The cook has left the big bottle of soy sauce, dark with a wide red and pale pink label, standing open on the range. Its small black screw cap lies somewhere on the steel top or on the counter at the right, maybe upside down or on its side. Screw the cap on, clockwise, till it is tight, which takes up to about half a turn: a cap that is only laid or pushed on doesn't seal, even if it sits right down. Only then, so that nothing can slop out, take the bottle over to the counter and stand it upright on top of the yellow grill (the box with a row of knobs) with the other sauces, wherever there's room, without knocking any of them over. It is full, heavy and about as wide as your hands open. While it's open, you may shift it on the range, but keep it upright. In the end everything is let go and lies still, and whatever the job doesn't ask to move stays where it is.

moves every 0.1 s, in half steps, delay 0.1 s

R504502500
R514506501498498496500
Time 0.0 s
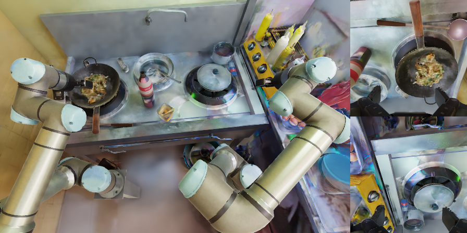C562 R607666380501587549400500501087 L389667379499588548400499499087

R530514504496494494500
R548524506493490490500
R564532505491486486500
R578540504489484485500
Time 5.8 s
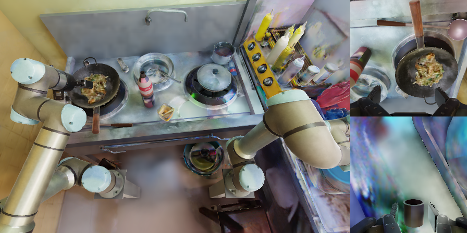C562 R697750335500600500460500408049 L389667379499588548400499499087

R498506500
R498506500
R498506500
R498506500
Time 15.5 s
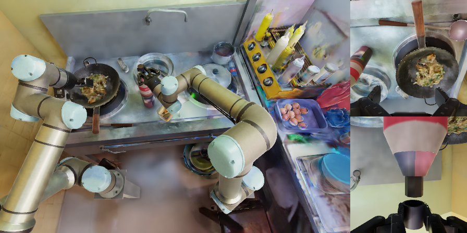C562 R451682424440500580420500440031 L392665382499589545400502495087

L564464585471468485500
L577468600467462484500
L586478608465458486500
L588490610463456488500
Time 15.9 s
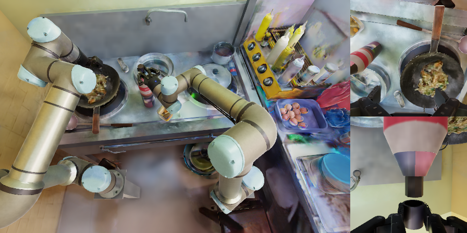C562 R451682424440500580420500440031 L407659402500597524405508468087

L588504608464456492500
L581516598468458494500
L570522582472464497500
L555524561480472499500
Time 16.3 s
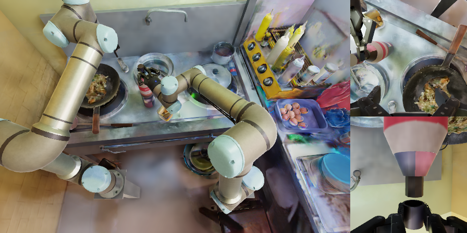C562 R451682424440500580420500440031 L419661417500600506416503446087

L536516538486484499500
L517510515494492498500
L504502504
hold
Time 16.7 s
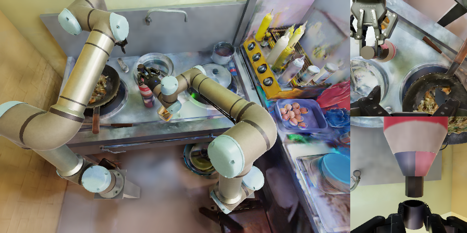C562 R451682424440500580420500440031 L424663422500600500420500440087

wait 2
R502502496
R503504490
R503510490
R500510494
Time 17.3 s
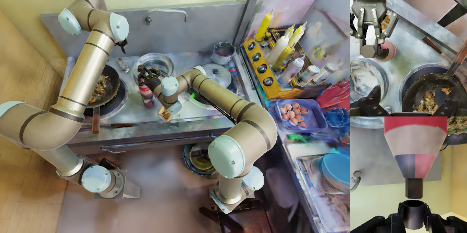C562 R452683423440500580420500440031 L424663422500600500420500440087

R498510498
R498512498
R498514498
R498514498
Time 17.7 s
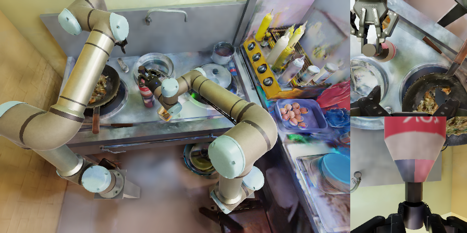C562 R452685423440500580420500440031 L424663422500600500420500440087

R498512500
R498512498
R498510500
R498510498
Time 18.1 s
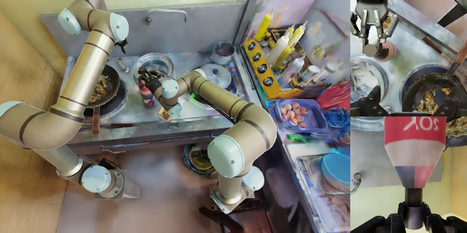C562 R452687423440500580420500440031 L424663422500600500420500440087

R498508498
R498510498
R498508500
R498508500
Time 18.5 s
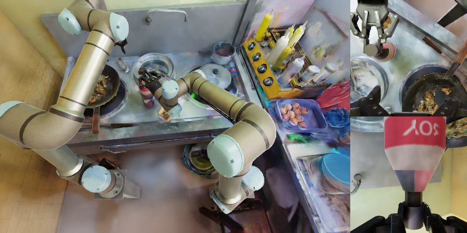C562 R452688423440500580420500440031 L424663422500600500420500440087

R498506498
R498508498
R498508498
R498508498
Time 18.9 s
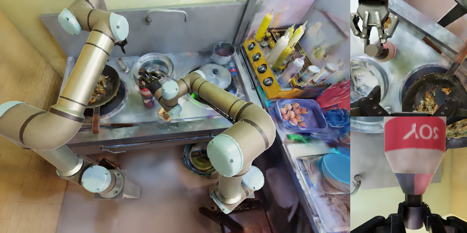C562 R452689423440500580420500440031 L424663422500600500420500440087

R498508498
R498508498
R498508500
R498506498
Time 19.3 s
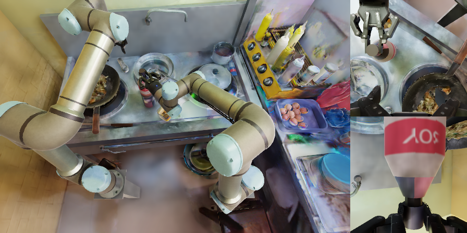C562 R452690423440500580420500440031 L424663422500600500420500440087

R498504498
hold
hold
hold
R498502500500500500540
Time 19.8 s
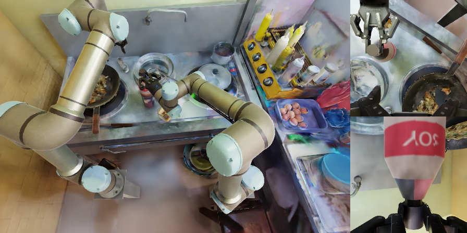C562 R452690423440500580420500440031 L424663422500600500420500440087

R500502500500500500540
R500500500500500500540
R500500500500500500540
R500498500500500500536
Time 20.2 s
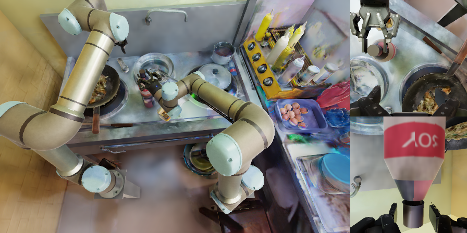C562 R452691423440500580420500440064 L424663422500600500420500440087

R500498500502500500523
R500498500502500500511
hold
hold
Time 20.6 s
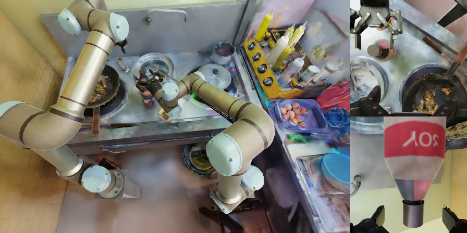C562 R452690423440500580420500440088 L424663422500600500420500440087

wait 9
R494552508496500496500
R485650521487500491500
R481694523483500489500
R489632515490500493500
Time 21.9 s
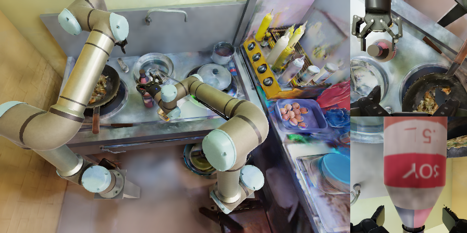C562 R450710425440507580420500440088 L424663422500600500420500440087

R496544504
R500504500
hold
hold
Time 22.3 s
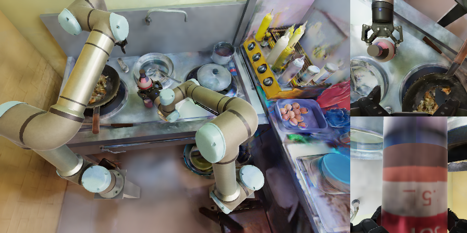C562 R449715426440508580420500440088 L424663422500600500420500440087

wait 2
L516518505
L561564513
L615620516
L647658506
L638654495
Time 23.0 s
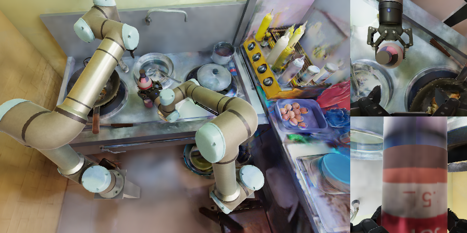C562 R449716426440508580420500440088 L440680424501600500420501440087

L597614487
L548558492
L512518497
L500504502
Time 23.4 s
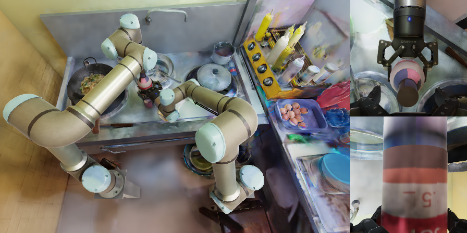C562 R449716426440508580420500440088 L452693422501600500420501440087

hold
hold
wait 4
R500500500500500500460 L500500500500500502460
R500500500500500500460 L500500500500500502460
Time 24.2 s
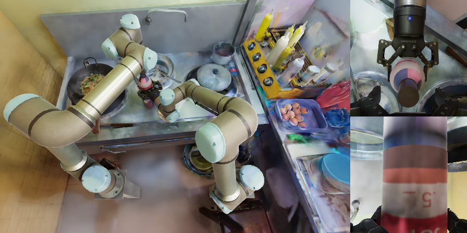C562 R449716426440508580420500440087 L452694422500600500420500440086

R500500500500500500460 L502500500500500500460
R500500500500500500460 L502500500500500500460
R500500500500500500460 L502500500500500500460
R500500500500500500460 L498500498500500500460
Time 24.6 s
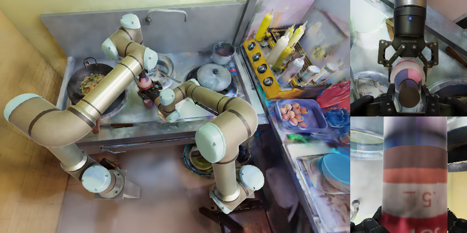C562 R449716426440508580420500440085 L452694422500600500420500440032

L500500500500500500468
L500500500500500500468
L500500500500500500468
hold
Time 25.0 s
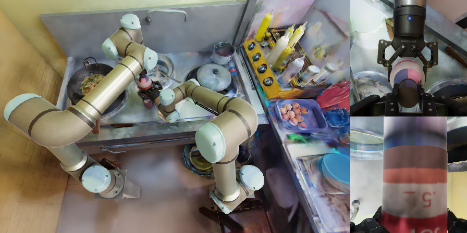C562 R449716426440508580420500440085 L452694422500600500420500440032

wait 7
L500502500
L500504500
hold
L500504500500548500490
L498504500500594500490
L498506500500612500490
L498506500500592500490
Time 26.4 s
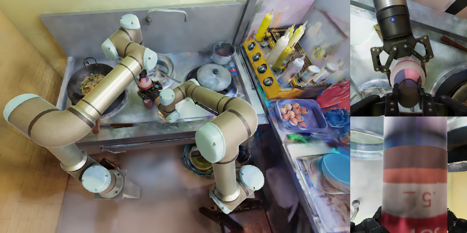C562 R449716426440508580420500440085 L452694422501600500402501480032

L500506500500566502490
L500506500500554502490
L498508500498546502490
L498508498498546502490
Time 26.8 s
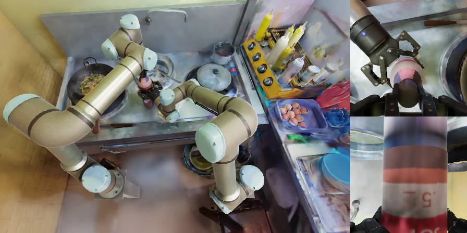C562 R449716426440508580420500440085 L452694422500600501402500518032

L500510498498546502490
L500510498500546502490
L500510498500546500490
L500510498498546500490
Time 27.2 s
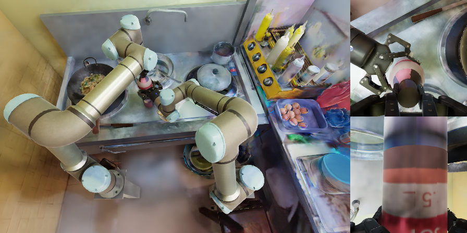C562 R449716426440508580420500440085 L452695422500600501411500546032

L500508498498576500490
L498506498498608502490
L500504500500616502490
L500500500500600500490
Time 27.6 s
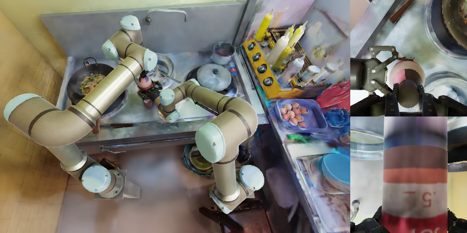C562 R449716426440508580420500440085 L452696422500600500456500590032

L500500500500602500490
L500500500498616500490
L500500500500628502490
L500500500500630502490
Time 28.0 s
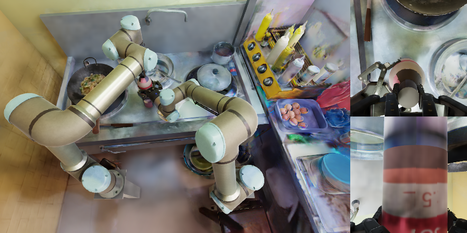C562 R449716426440508580420500440085 L452696422500600500528500596032

L500500500500606500490
L500498500500582500490
L500498500500540500490
L498498502500516500490
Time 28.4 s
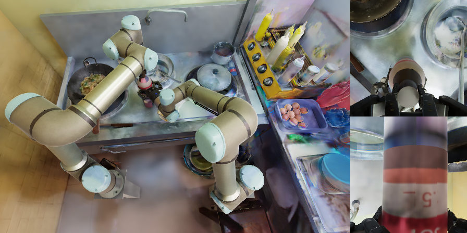C562 R449716426440508580420500440085 L452696422500600500568500574032

hold
hold
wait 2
L498498502502500502540
L498498502502500502540
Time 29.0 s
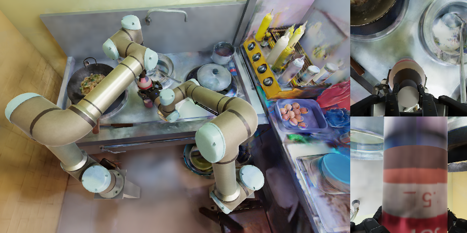C562 R449716426440508580420500440085 L452696422500600499567500574032

L498496502502500500540
L502496498500500500540
L502484498500500500534
L500474498500500500522
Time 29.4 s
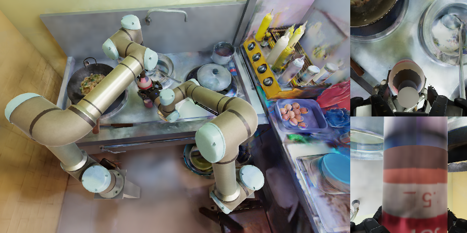C562 R449716426440508580420500440085 L452695422500600500567500574078

L500466500500500500509
L500478500
L500488500
hold
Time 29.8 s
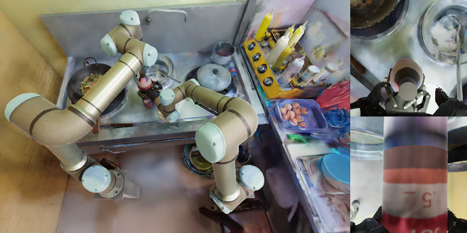C562 R449716426440508580420500440085 L452690422500600500567500574087

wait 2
L472490501
L400458503
L314420498
L261396482
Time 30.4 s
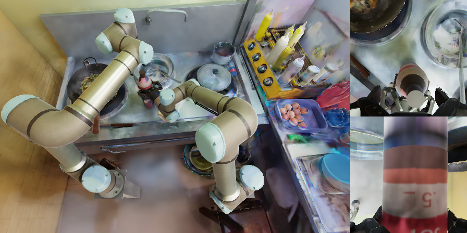C562 R449716426440508580420500440085 L431682422500600500567500574087

L272402464
L336428464
L423464478
L480490495
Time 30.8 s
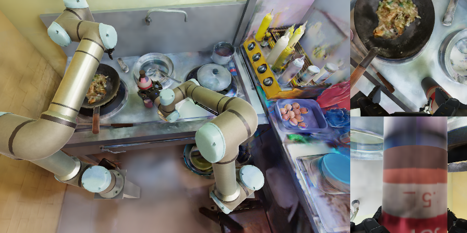C562 R449716426440508580420500440085 L405671417500600500567500574087

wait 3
R506490506
R527464523500504500490
R558420545500508500490
R592368567502514502490
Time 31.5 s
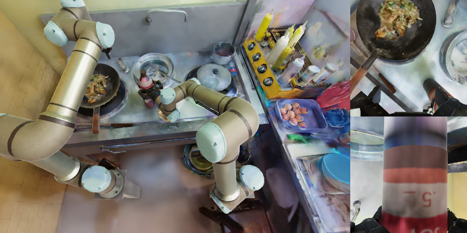C562 R456709430443510581418500443085 L405671417500600500567500574087

R624330574502516502490
R654302568502518502490
R681278553502520500490
R700264530502522500490
